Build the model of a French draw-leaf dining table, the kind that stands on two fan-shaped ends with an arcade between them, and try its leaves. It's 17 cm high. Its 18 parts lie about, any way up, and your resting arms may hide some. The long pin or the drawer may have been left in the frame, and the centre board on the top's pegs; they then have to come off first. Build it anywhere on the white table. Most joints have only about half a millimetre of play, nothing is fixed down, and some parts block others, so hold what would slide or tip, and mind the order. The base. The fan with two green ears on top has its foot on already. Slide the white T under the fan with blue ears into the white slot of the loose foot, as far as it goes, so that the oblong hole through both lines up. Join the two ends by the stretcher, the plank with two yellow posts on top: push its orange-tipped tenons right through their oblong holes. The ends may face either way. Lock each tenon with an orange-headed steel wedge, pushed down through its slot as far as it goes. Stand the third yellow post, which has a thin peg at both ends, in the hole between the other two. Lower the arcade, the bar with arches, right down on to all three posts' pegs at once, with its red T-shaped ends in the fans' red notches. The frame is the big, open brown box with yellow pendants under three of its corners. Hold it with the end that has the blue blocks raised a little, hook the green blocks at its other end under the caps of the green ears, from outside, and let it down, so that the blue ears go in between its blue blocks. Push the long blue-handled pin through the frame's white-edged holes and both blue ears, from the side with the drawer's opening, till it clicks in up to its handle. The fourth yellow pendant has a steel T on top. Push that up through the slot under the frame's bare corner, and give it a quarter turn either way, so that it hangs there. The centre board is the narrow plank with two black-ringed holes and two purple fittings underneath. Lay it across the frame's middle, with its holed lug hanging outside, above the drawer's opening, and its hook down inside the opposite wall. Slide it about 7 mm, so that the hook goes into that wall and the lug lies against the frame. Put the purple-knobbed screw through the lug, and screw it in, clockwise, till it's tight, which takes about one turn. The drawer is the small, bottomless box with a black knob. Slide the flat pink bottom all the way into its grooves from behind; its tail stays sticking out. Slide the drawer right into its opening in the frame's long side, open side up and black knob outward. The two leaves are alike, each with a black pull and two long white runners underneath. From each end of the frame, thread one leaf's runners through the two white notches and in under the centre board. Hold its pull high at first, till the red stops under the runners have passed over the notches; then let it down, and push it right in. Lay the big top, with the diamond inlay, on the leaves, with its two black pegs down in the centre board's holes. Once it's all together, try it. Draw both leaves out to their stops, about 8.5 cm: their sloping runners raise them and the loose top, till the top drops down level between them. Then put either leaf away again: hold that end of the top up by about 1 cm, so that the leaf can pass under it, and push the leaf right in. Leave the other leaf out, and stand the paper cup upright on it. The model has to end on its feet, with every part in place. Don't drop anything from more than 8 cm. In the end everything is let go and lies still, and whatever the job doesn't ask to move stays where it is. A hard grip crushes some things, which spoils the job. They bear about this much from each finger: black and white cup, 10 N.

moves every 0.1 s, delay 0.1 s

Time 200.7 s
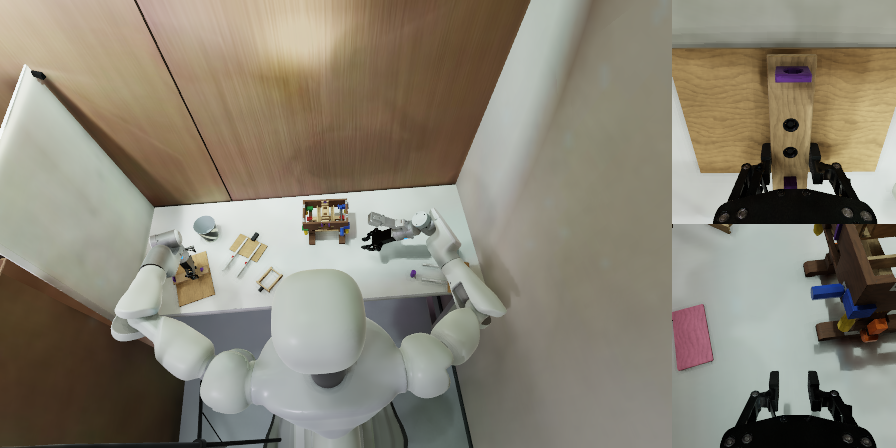C559 R519805406424564507509499600027e597758327 L355821385500600500464500593034e372720314

L499483500
L499490500
L499496501
hold
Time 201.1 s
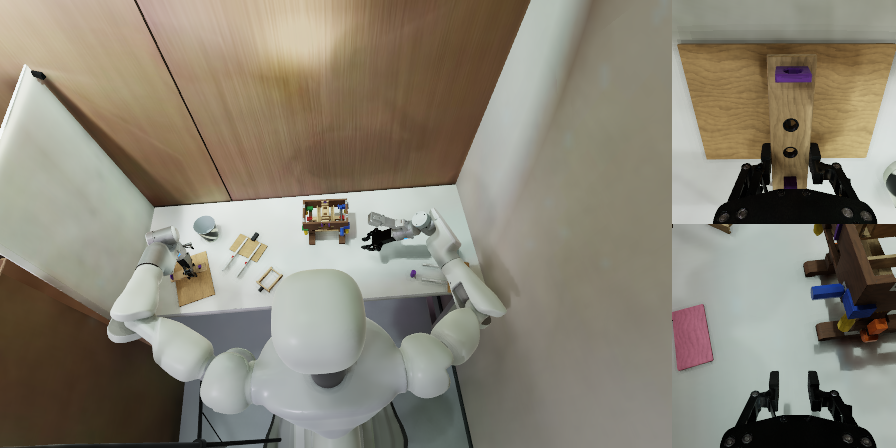C559 R519805406424564507509499600027e597758327 L355816385500600500464500593034e371718312

hold
R490492498507496500522 L512495498500497492490
R479484495514492500522 L524490496501495484490
R476482493517490500514 L526488497502493482490
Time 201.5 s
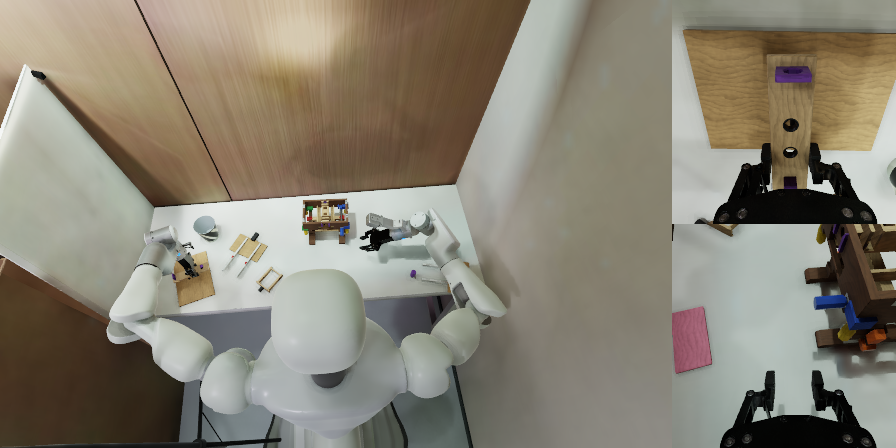C559 R515803406423563508505492600040e597758327 L359815384508600500462503592034e370718311

R477483493517490500500 L526488497501492482490
R477482493517490500500 L527488498500492482490
R476482493517491500500 L526490497500492483490
R476482493517491499500 L525490498499492483490
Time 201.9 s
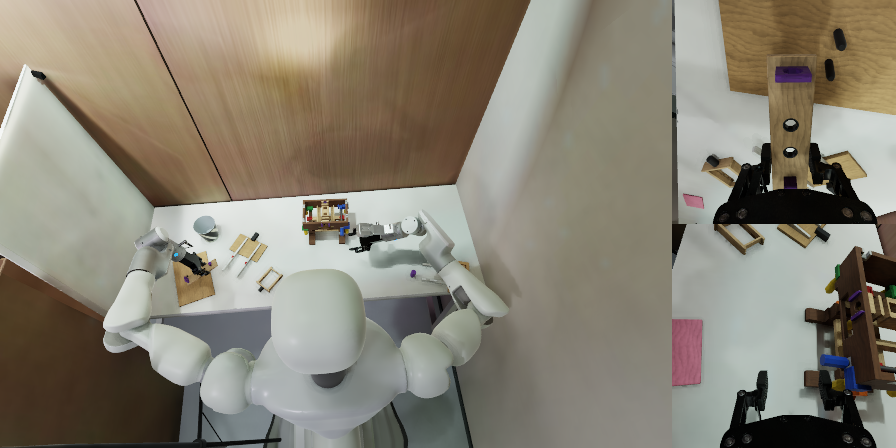C559 R505795403421560513490467594049e598758326 L370810384534594505454512588034e368720307

R476482492517490499500 L527489498498492482490
R476480493517490500500 L526489500497491483490
R475481493517490500500 L525490500497491483490
R475481493517490500500 L525490501496491483490e496512495
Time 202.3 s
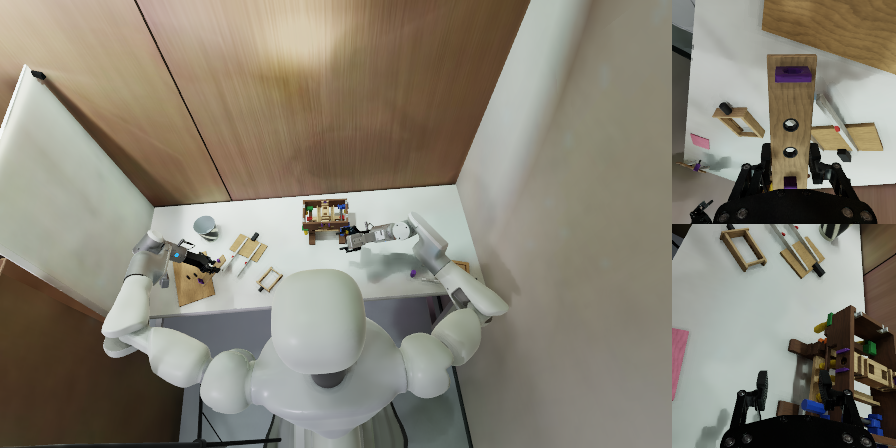C559 R495787399419556516478445580049e598758327 L382805384556582508449527581034e367723305

R474481493517490500500 L525491501495490484490
R474481493517490500500 L526490502495490484490
R474481493517490500500 L527490501495491484490
R475480493517491500500 L527490502494491484490
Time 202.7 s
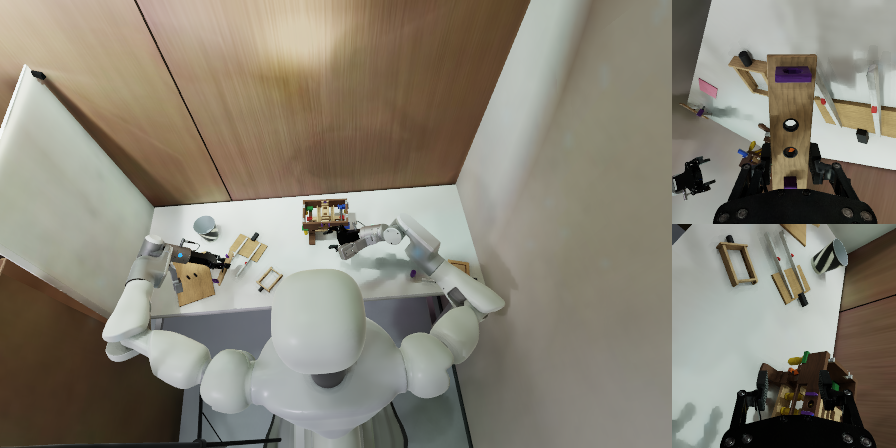C559 R484779396416551517468427560049e596758329 L393800385573567514447544572034e366727304

R475480493517490500500 L526491501493491484490
R474481493517490500500 L526491501493492484490
R474481494517490500500 L526491501492492484490
R478483493514491500500 L526490501491492485490
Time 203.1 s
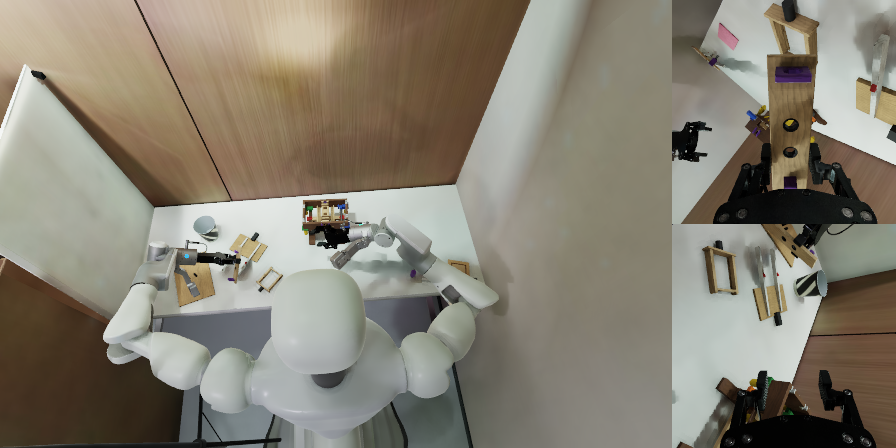C559 R474771393413546517462414535049e592757333 L405795387586548519451563560034e365730303

R481485495512493500500 L526490501491492485490
R489492497507496500500 L527490501491492485490
R497498499 L527491501490492485490
L526490501490492485490
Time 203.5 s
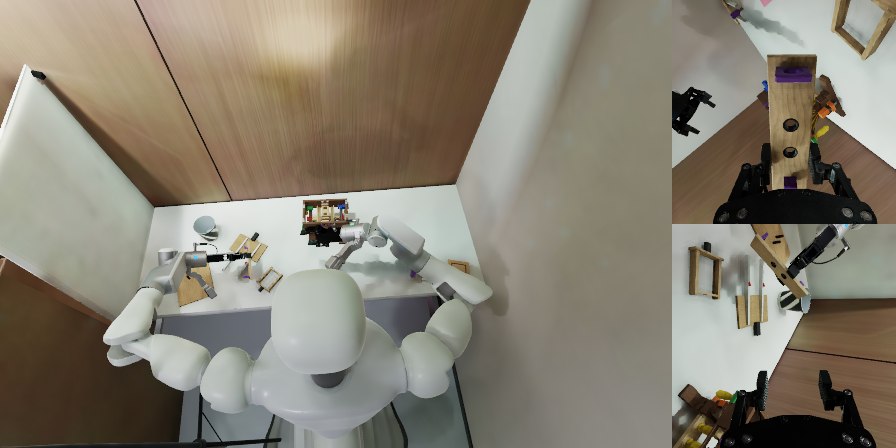C559 R468766391411543516461410520049e589757335 L416790389592530526461580546034e365732302

L526490500490493486490
L527490500489494486490
L527490500489494485490
L527490500489494485490
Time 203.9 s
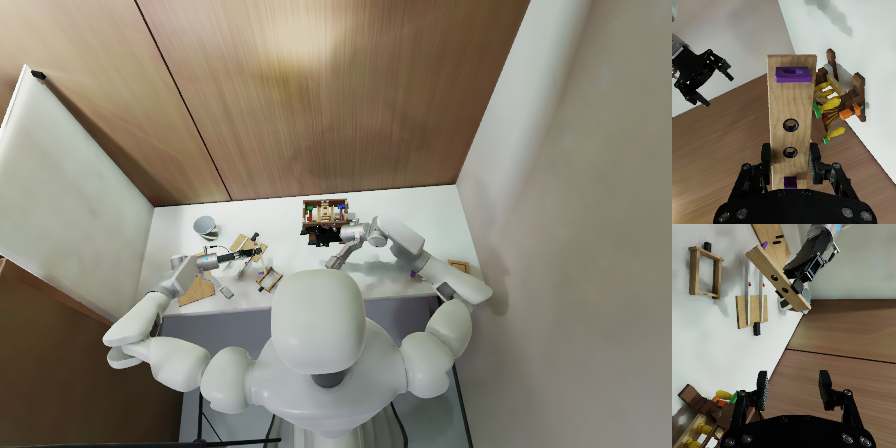C559 R468766391411543516461410519049e589757335 L425786391593516532474591531034e364734301

L527491500489494486490
L527490502488495486490
L527490503488495485490
L529489503488496485490
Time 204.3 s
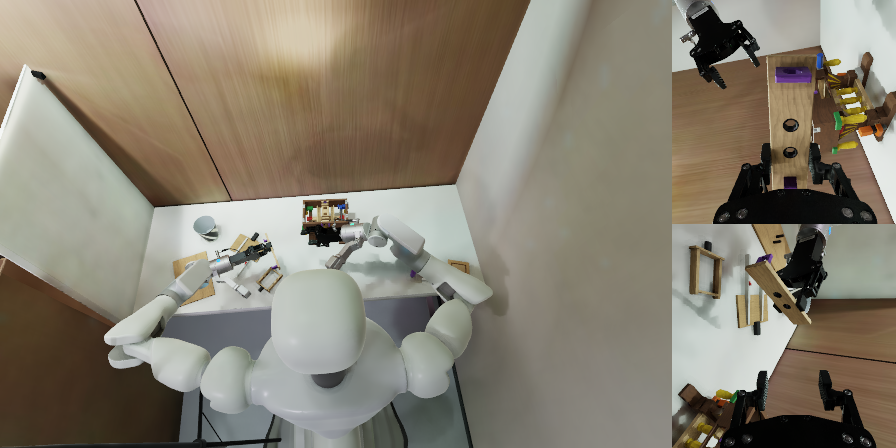C559 R468766391411543516460410519049e589757335 L437781393591499542496599512034e364736301

L529490503488496486490
L528489505489496486490
L527490505489497487490e504510506
L518494502493499492490e503509503
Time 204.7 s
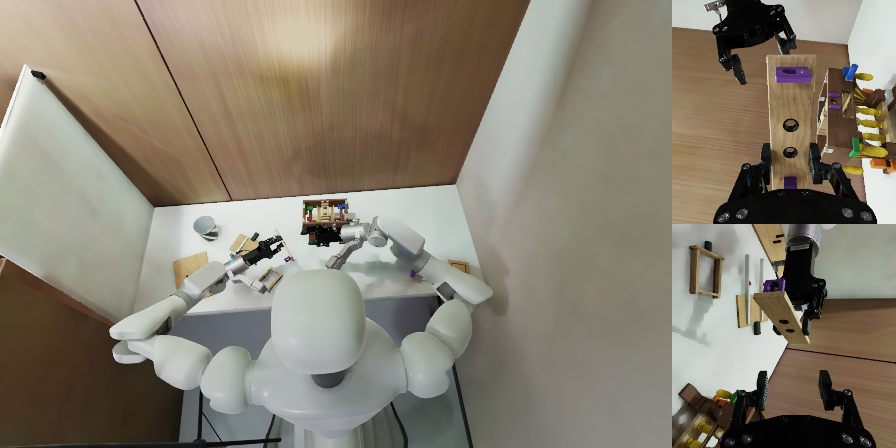C559 R468766391411543516460410519049e589757335 L447776396586487550517598496034e366738303

L514495502495499493490
L514494504494498492490
L516494502495499493490
L512496502496500495490
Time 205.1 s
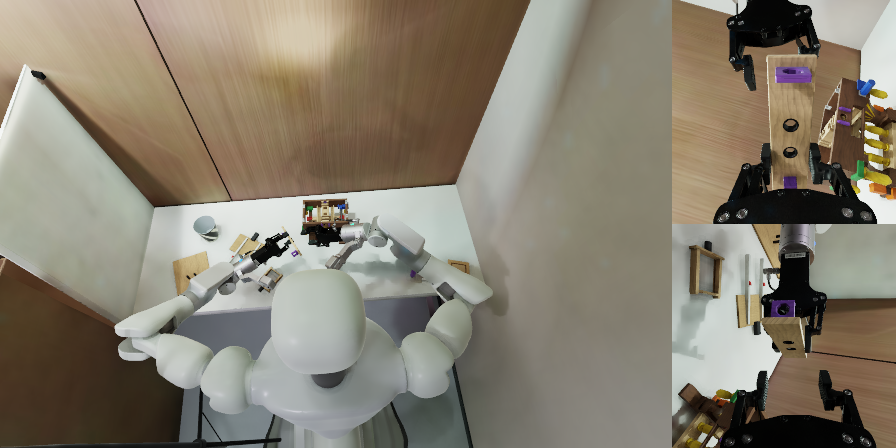C559 R468766391411543516460410519049e589757335 L453774398582482553529595488034e367740305

L510496502496500496490
L509496501497500496490
L508496500498500496490
L508496501497499496490
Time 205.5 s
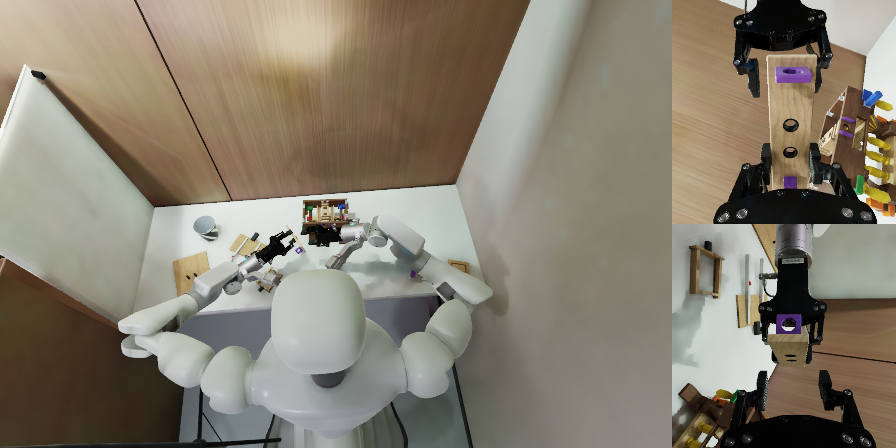C559 R468766391411543516460410519049e589757335 L456773399581479555535592484034e368741307

L508496502497499496490
L507497500
L503498499
L501498499
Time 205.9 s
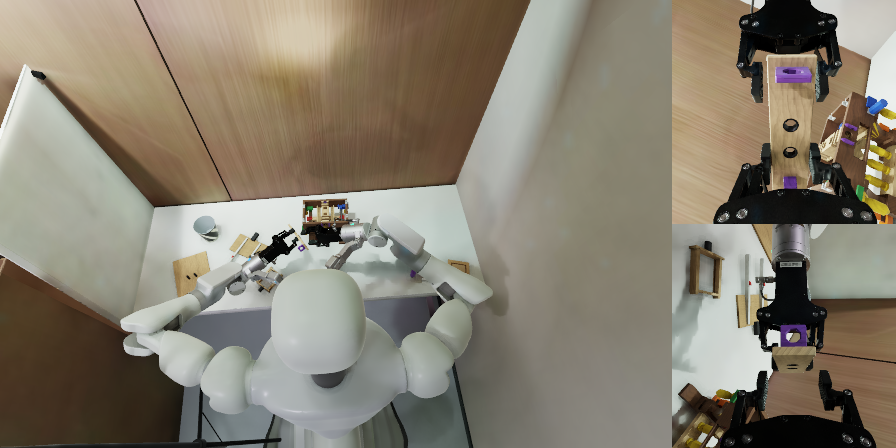C559 R468766391411543516460410519049e589757335 L458772400579478557539590481034e368742308

hold
hold
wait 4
R493502501
R488504503
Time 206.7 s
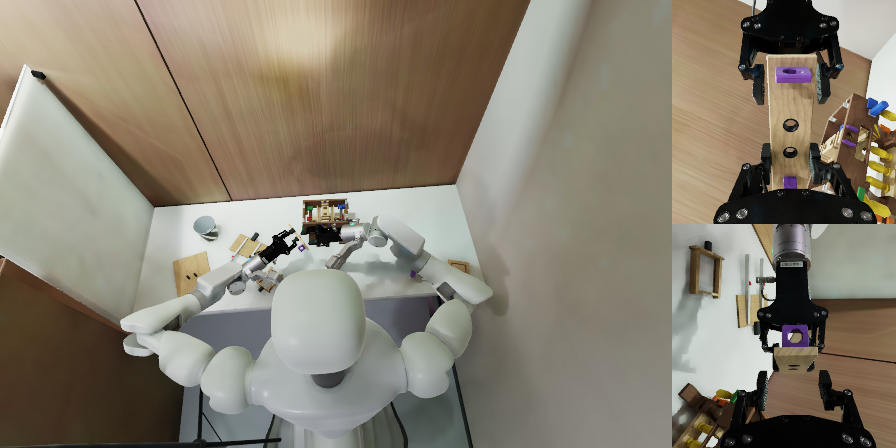C559 R468766392411543516460410519049e589757336 L459772400579478557539590481034e368742308

R486504502
R490503502
R492502501
R492502501
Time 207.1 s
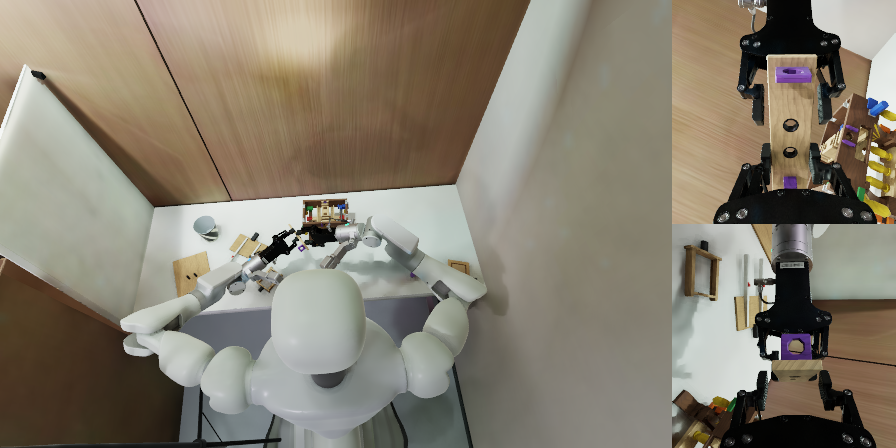C559 R464768392411543516460410519049e586758337 L459772400579478557539590481034e368742308

R492502501
R493502501
R494501501
R495501500
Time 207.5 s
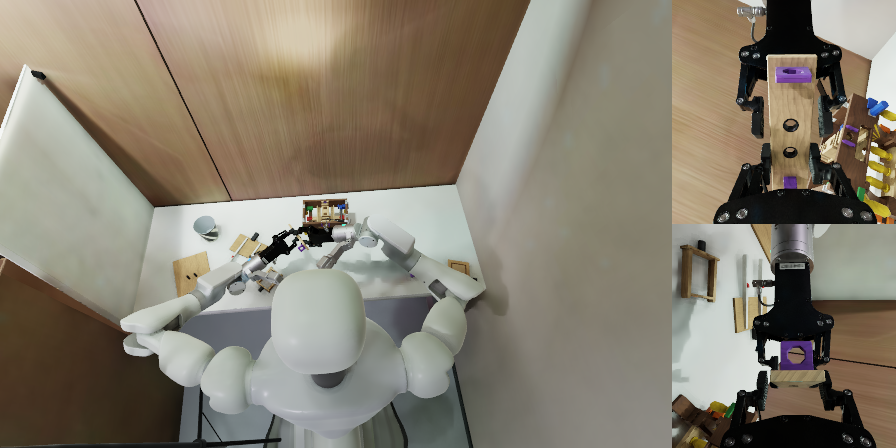C559 R461769393411543516460410519049e584759338 L459772400579478557539590481034e368742308

R497500500501500501460
R498499500501500501460
R499500499500499500463
R499500499500499500467
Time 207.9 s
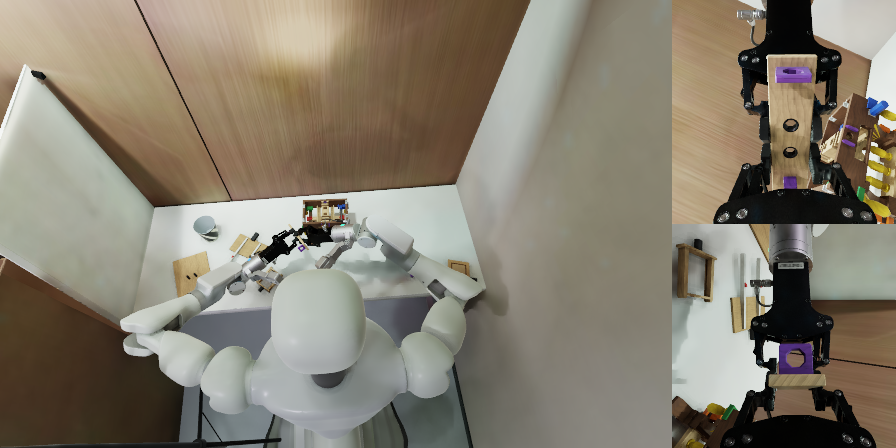C559 R460770393411542517461410519034e583759339 L459772400579478557539590481034e368742308

R499499499500500500467
R499499499500500500467
hold
hold
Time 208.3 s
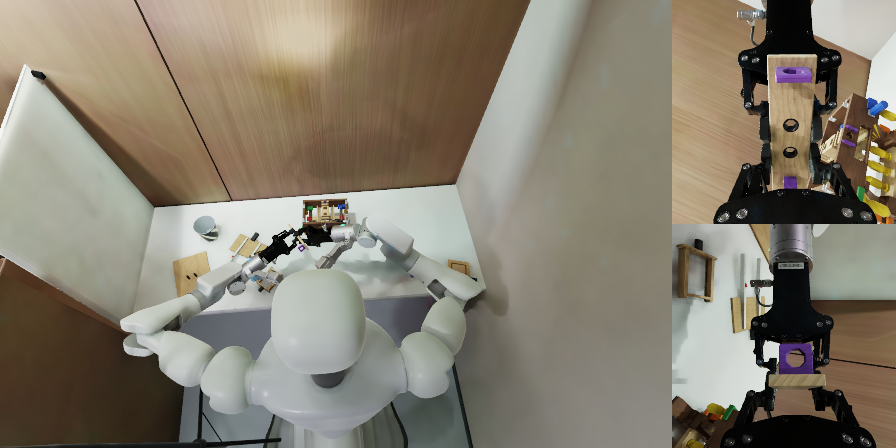C559 R460770393411542517461410519034e583759339 L458772400579478557539590481034e368742308

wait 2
L501500500500500500517
L501500500500500500517
L500500500500500500515
L500500501500500500505
hold
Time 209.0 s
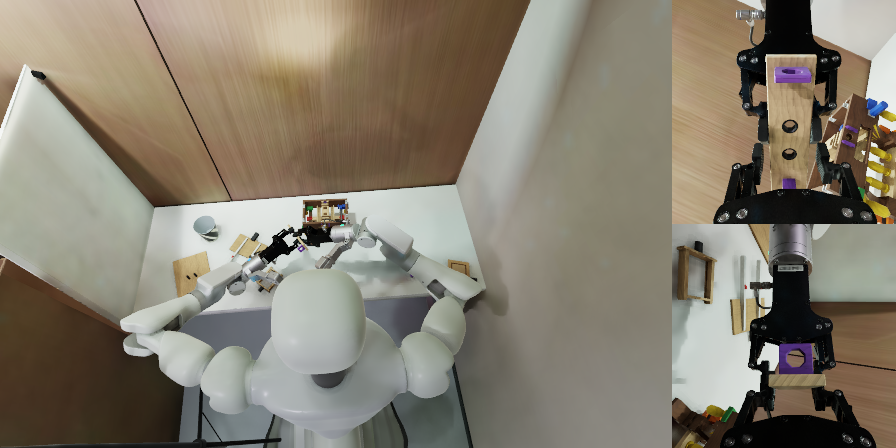C559 R460769393411542516461410518034e583759339 L459772400579478557539590481049e368742308

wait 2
L498501499
L496501498
L491502495
L489503493
L490504492
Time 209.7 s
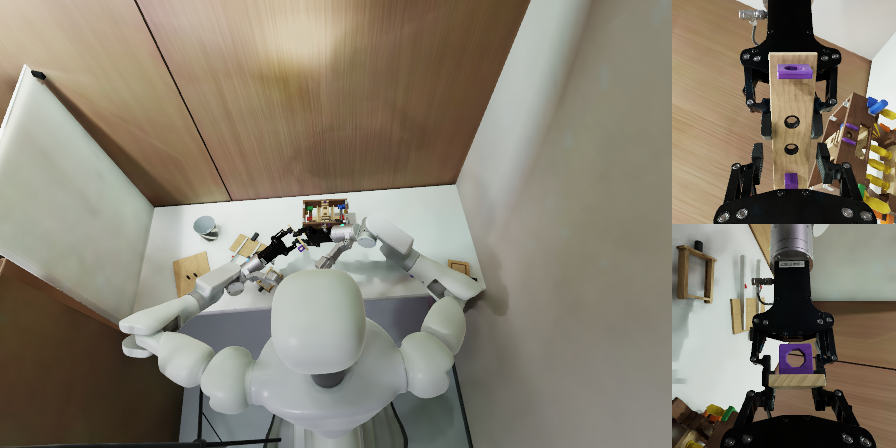C559 R460769393411542516461410518034e583759339 L457772399579477556539590482050e368741307

L492504493
L493504494
L493503495
L493503495
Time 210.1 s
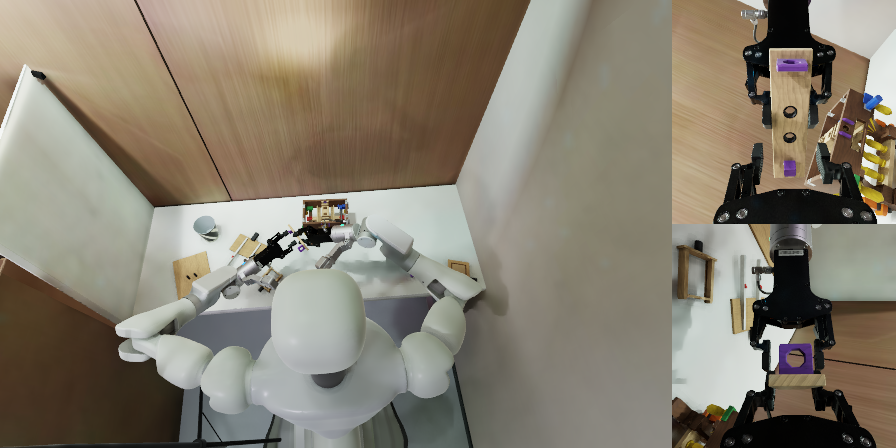C559 R460769393411542516461410519034e583759339 L454773397579478557539590482050e366741304

L493503495
L495503496
L498502497
L500501498
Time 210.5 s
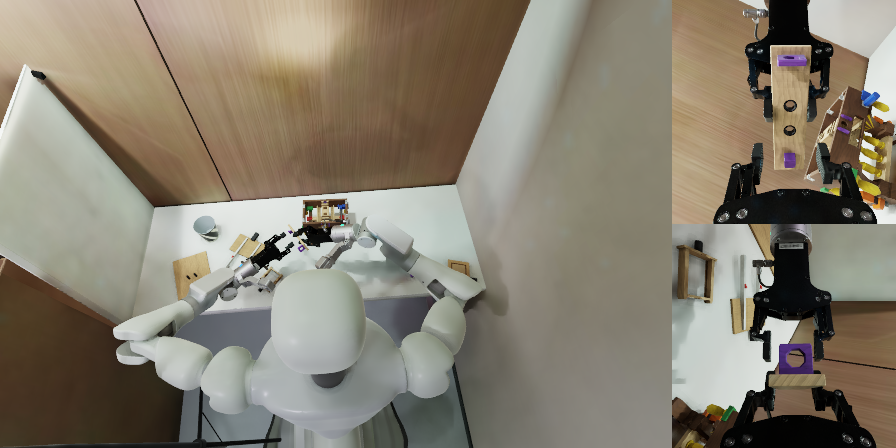C559 R460769393411542516461410519034e583759339 L452773395579478557539590481050e366741303

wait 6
R504503507503501492490
R508506513507501485490
R508504516510501483490
R509505516509501482490
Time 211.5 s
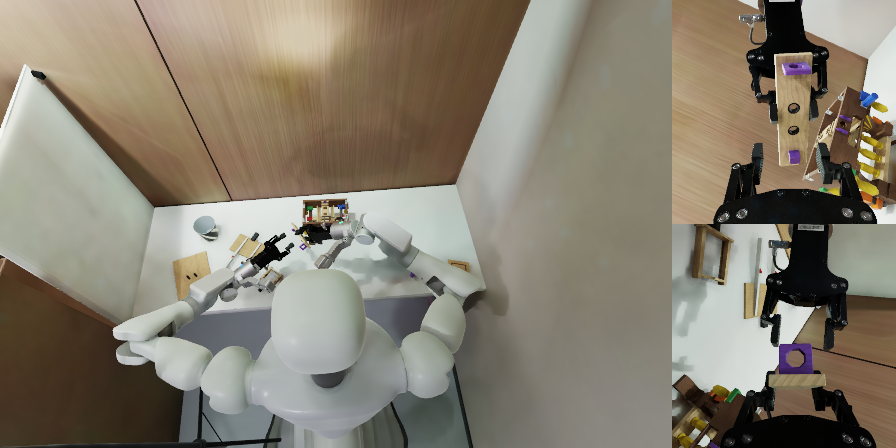C559 R462771397418553521449415513034e582755341 L452774395579478557539590481050e366741302

R509505515509501482490
R509504516509502483490
R508505515509502482490
R508505516509501482490
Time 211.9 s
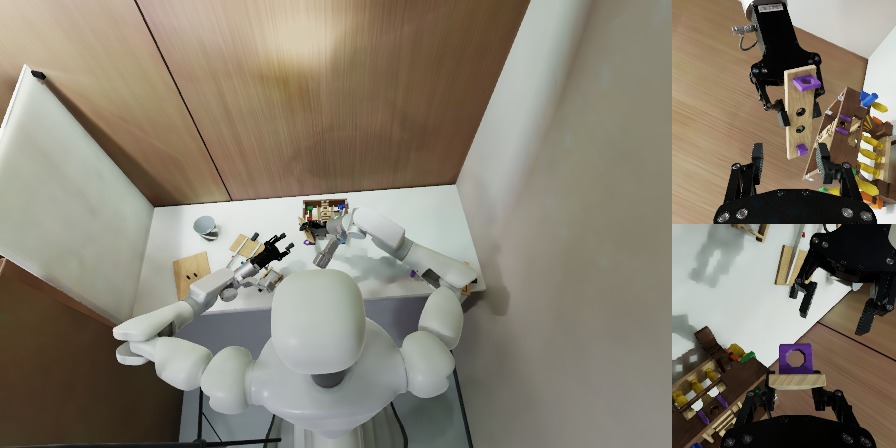C559 R467774403434568531429430504034e577748346 L452774395579478557539590481050e366741302

R508505515509501482490
R509506516508501482490
R508505515508501483490
R509505516509501482490e486475508
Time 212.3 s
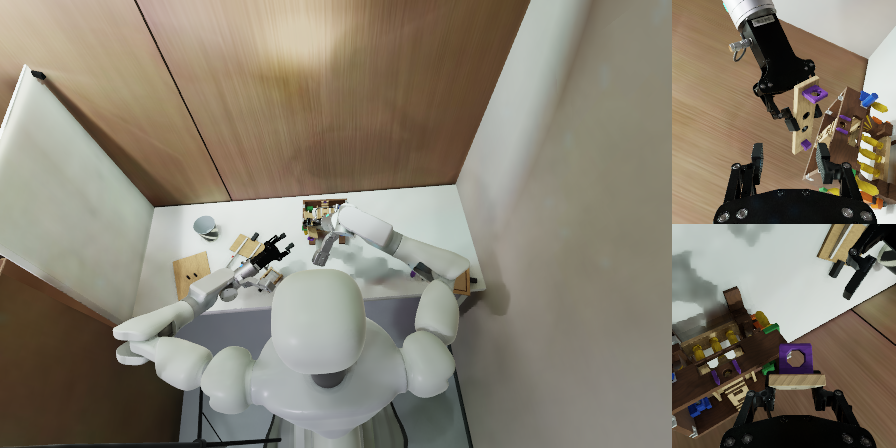C559 R470776410454578542413450498034e571741350 L452774395579478557539590481050e365741302

R509505516509501482490e485471508 L502502506492501503474
R511503517510502482490 L504505511484502506474
R511505516509502482490 L504500513484502506483
R509506515508501482490 L505500513484502506500
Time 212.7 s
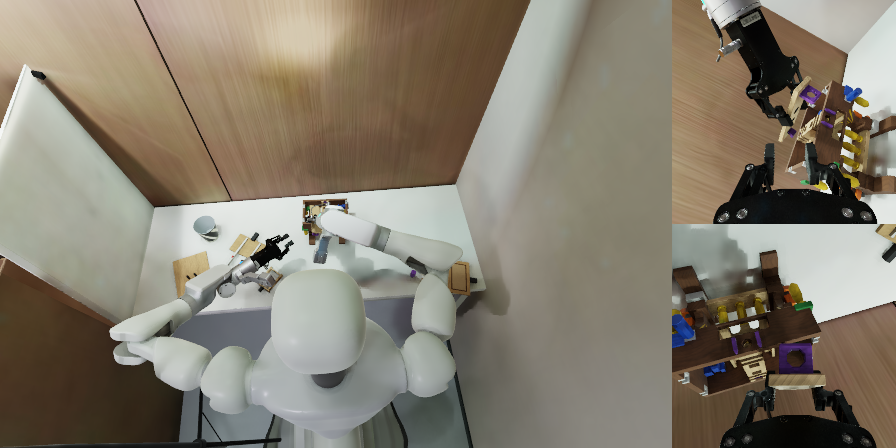C559 R475778417475581554404474495034e564732352 L453776398581491558534588466027e365738302

R509505516509501481490e477474504 L505500514483502507500
R509505516509501481490e475471503 L505500514483502507500
R510502516509501482490 L506499514484503507500
R511504516509502482490 L506500515484502507500
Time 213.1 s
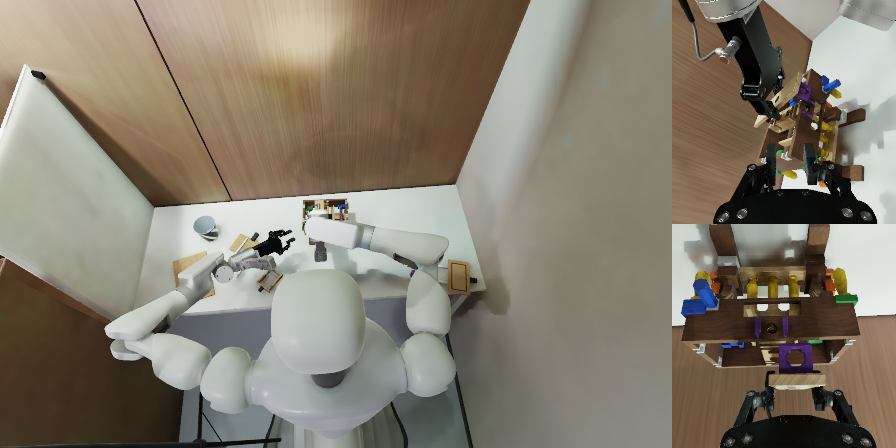C559 R478780423496576564400500495034e555724354 L454779403582514555526577442025e366733304

R508506514507501486490e476486500 L505500516484502507500
R505508513505500490490e479485499 L506501515483503507500
R505506514503500494490 L505501516483502507500
R503510512 L505500516484502507500e514495521
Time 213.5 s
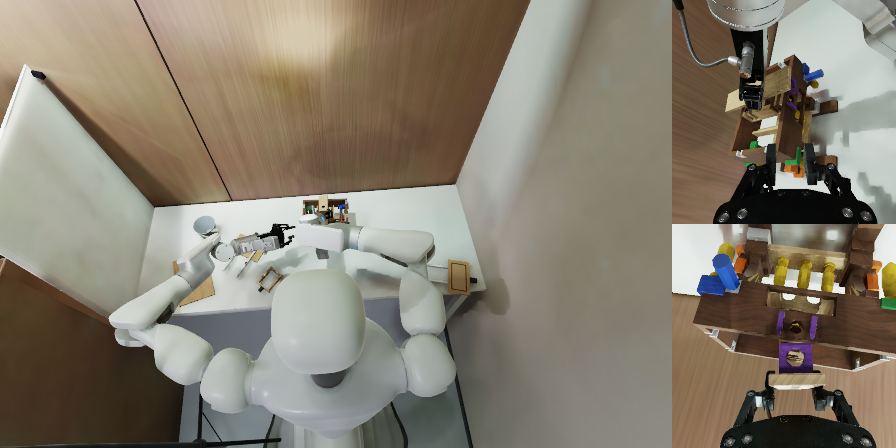C559 R481783429510570571402517497034e547720354 L456781408582535545517560422025e369729311

R502507507 L505500516484502507500e517496523
R500505502e494493499 L506500516483502506500
R499501500e494490498 L506501515483502507500
R500498501 L506499516483501507500
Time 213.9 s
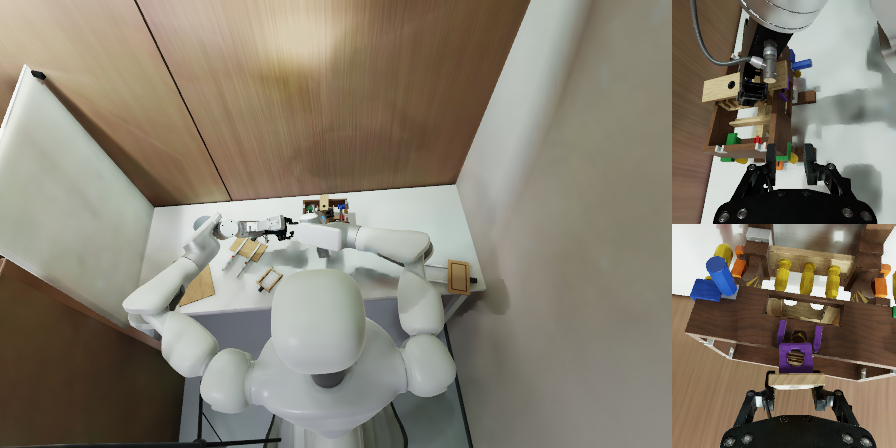C559 R482786432511570571402518497034e545720353 L457783413579553531510538408025e377726321

L506500516483502507500
L506500516484502506500
L504499512491500504500
Re495491498 L503502509492500503500
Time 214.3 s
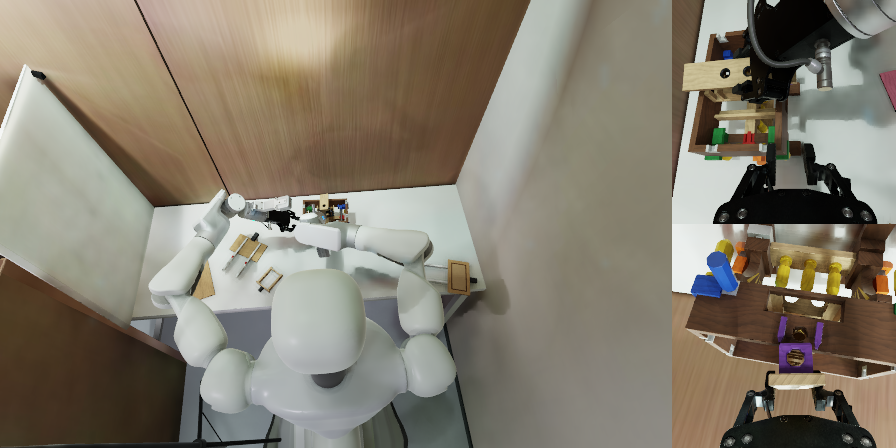C559 R482785432511569571402518497034e544718353 L459784418575565515505516401025e390725333

Re494489498 L503503507489501504500
R500497501 L505502509490501504500
L503501507494501502500
L503503504
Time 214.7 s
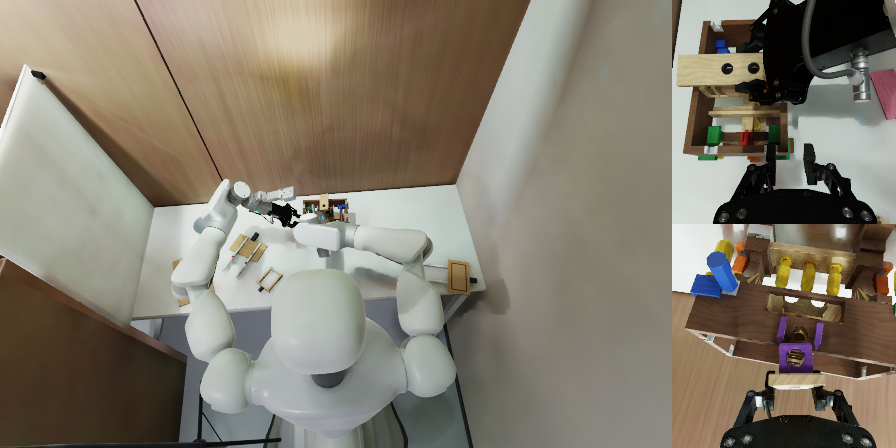C559 R482785432511569572402519497034e543716353 L460785421572570504503503400025e400726340

L505504502499500501500
L507504501498500501500
L506504501
Re496493498 L503502501
